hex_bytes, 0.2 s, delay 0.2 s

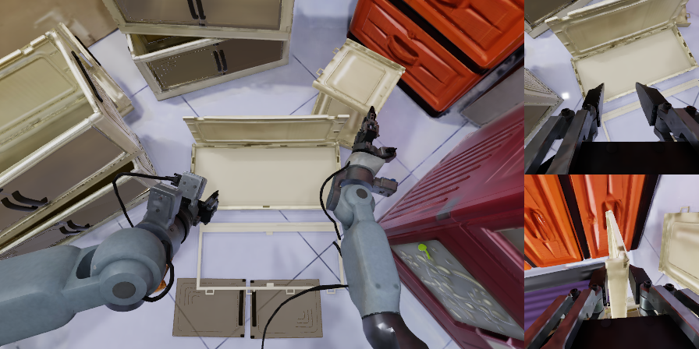R 297 793 405, 29 22 93, -11 97 -19, 25. L -123 683 158, 19 82 54, 94 0 -33, 39. Camera 1016, 0 96 27, 100 0 0

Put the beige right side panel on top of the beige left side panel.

84C9D889B6D880983DFFF8008008008008008009B1
